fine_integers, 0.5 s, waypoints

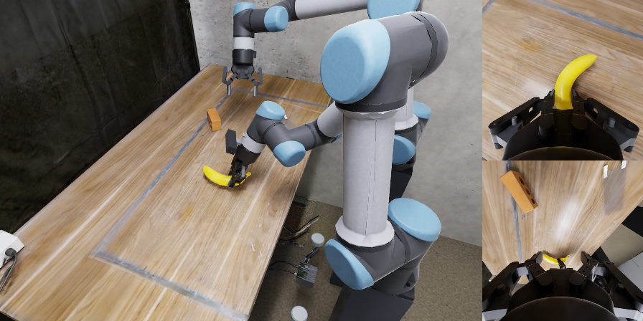R 578 -149 207, -13 40 -91, -95 -30 1, 85. L 508 119 40, 38 19 -91, 43 -90 -1, 32. Camera 191 826 790, 28 -70 -65, -93 -37 0
57757,-14923,20671,-22916,16823,5163,8483,50823,11949,4017,-29014,-6466,-6349,3177

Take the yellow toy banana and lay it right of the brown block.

57817,-14935,20690,-22869,16847,5131,8500,50985,11814,5438,-29065,-6462,-6452,1882
